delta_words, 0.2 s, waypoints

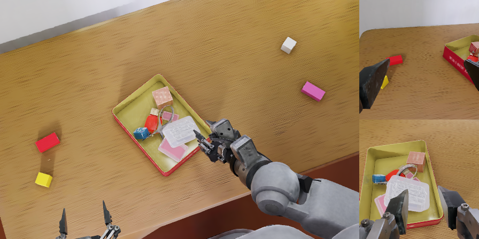R 57 1130 317, -45 65 61, 79 -2 61, 39. L -218 1085 118, -20 29 94, 98 1 20, 88. Camera 1290, 0 96 29, 100 0 0

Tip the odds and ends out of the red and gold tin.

R left 36 down 12 near 10 tipnear 1 ccw 1 close 12
